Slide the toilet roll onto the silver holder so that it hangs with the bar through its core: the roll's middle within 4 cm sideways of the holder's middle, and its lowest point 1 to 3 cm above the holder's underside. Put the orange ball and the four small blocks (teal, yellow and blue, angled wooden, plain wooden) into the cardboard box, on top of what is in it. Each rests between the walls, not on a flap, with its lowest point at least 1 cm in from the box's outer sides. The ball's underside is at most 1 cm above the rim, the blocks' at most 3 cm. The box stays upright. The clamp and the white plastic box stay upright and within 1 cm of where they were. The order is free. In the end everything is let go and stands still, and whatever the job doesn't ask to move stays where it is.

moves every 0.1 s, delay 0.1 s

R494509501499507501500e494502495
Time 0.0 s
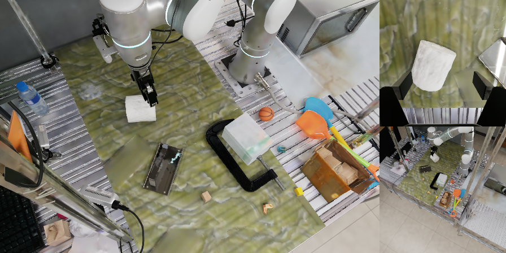C563 R473709386504600503546501411093e556557441

R482529506498522502500e481505484
R477547515499532502500e470510474
R483545522501526501500e472510476
R496527516502511499500e485506487
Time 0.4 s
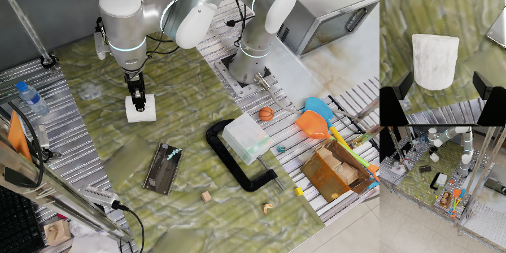C563 R464721388499600499511499401093e551558437

R501510507
hold
hold
hold
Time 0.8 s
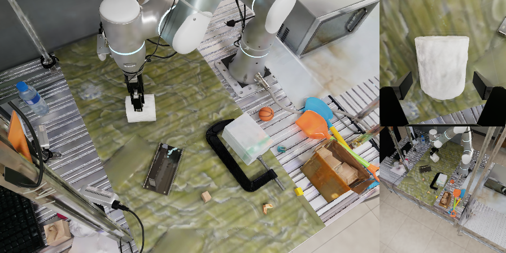C563 R464724390500600500510500400093e547560433

hold
R500509500e495502496
R500525500e484507488
R502531502e481509485
R506522505e488506491
R504508503
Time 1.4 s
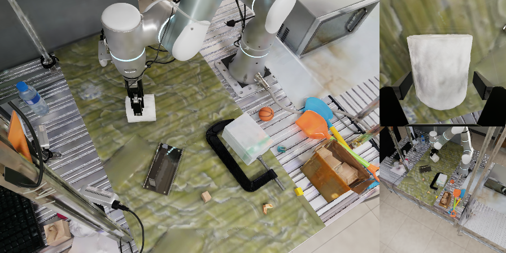C563 R464732390500600500509500400093e543561431

hold
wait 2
R500501500
R500502500
R501503501
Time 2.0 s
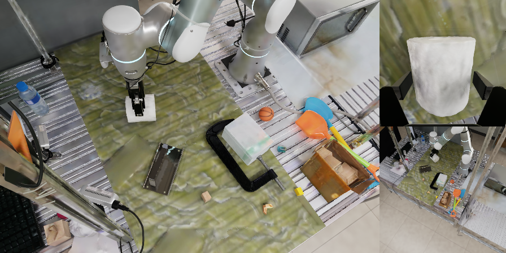C563 R464732389500600500509500400093e542562430

R501504501
R501504500
R501504500
R501503501
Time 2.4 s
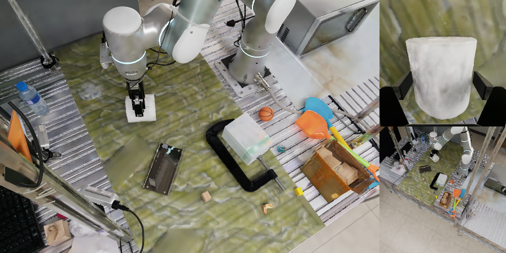C563 R464733389500600500509500400093e542562429

R501503501
R501504500
R501504500
R501504501
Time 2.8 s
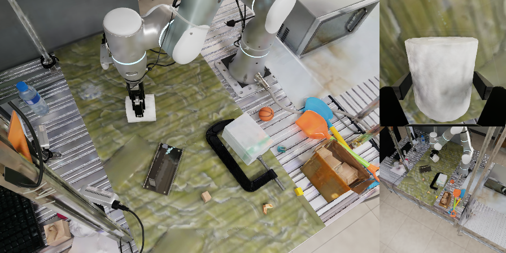C563 R464734389500600500509500400093e541563429

R501504501
R500500500
R500500500
hold
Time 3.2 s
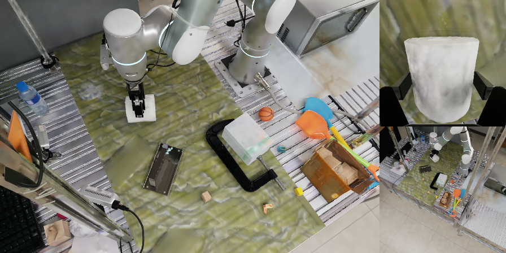C563 R464734389500600500509500400093e541563429

hold
hold
R500500500500500500460
R500500500500500500460
R500501500500500500460
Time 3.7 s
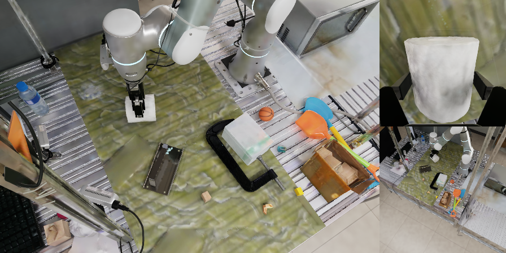C563 R464734389500600500509500400092e541563429

R500500500500500500460
R500500500500500500460
R500500500500500500460
hold
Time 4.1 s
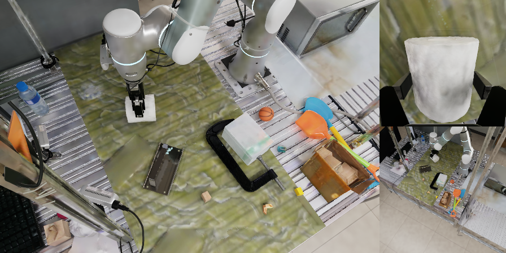C563 R464734389500600500509500400091e541563429

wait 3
R500497500
R501494500
R501486501
R500479500
R498479498
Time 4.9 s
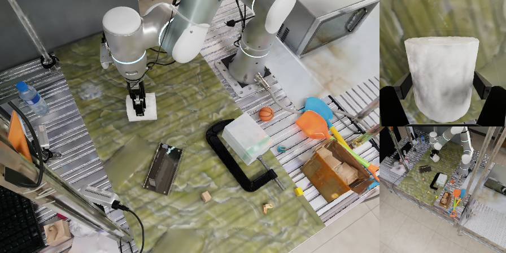C563 R465731390501600501509501400091e543562430

R497483497
R498490498
R498495498
R498498499
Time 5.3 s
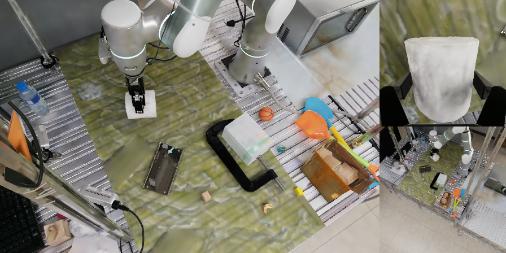C563 R465727390500600500510500400091e546560433

R499498499
R499498500
R499498500
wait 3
R502500498500497500490e501500500
R507500493500491500490e504499499
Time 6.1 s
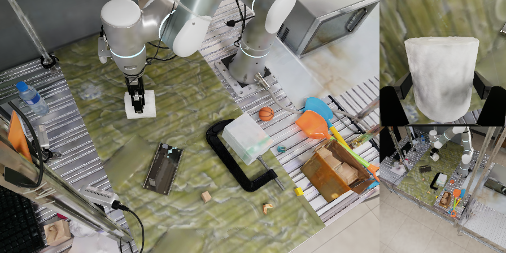C563 R464727390500600500511500401091e547560433

R516500486500483500490e507498498
R524500479500476500490e510497498
R530500475500471500490e513496497
R535500473500468500490e515496497
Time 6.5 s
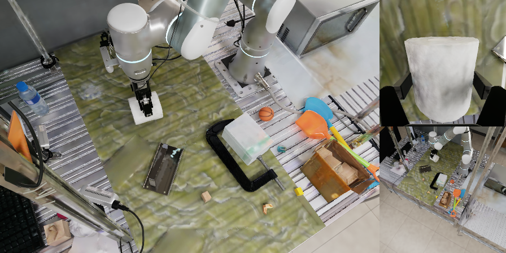C563 R472727383500600500543500410091e549559432

R538499473500466500490e516496498
R539500476500465500490e515496500
R538500478500467500490e514496500
R536500481500469500490e513497501
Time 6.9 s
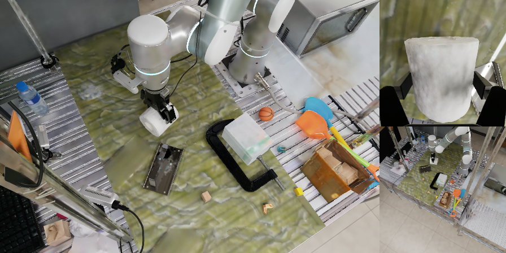C563 R486727374500600500581500442091e555558432

R531500484500474500490e511497501
R523500489500481500490e508498501
R515501493500488500490e505499501
R506500497499496500490e502499500
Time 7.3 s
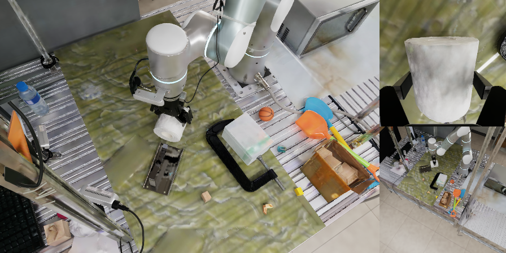C563 R495727369500600501595500468091e558557432

R502500499
hold
hold
hold
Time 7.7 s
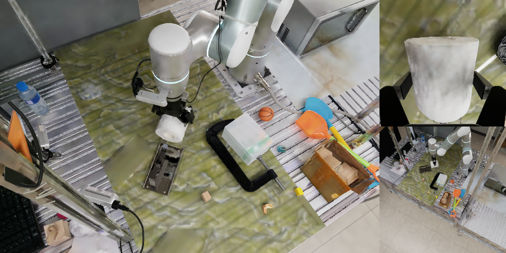C563 R496726369500600500595500469091e558557432

hold
R499500496
R497500492
R495501488
R495501487
R496501486
R496501486
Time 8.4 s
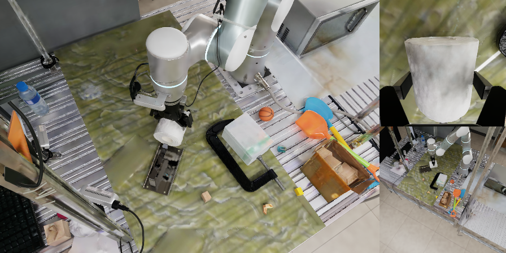C563 R494726364500600499595500469091e557558429

R496502486
R495502486
R495501486
R495501486
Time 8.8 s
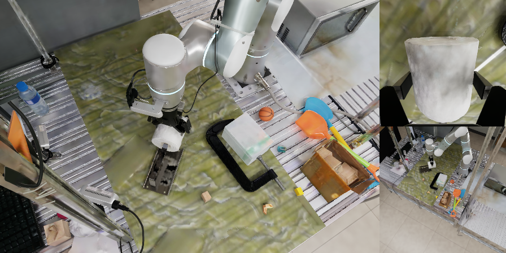C563 R492726358500600499595500469091e555559426

R496501486
R496502486
R495502486
R495501486
